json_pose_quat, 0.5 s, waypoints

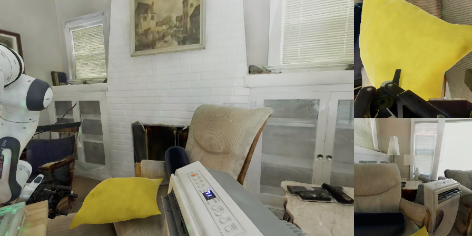R 209 526 -9, 85 -6 -53, -52 8 -85, 88. Camera 204 -437 532, 52 84 -14, 85 -53 -1
{"arm": {"position": [0.209, 0.526, -0.009], "rotation": [0.339, -0.581, 0.652, -0.350], "gripper": 0.088}}

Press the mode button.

{"arm": {"position": [0.269, 0.474, 0.119], "rotation": [0.260, -0.611, 0.688, -0.294]}}
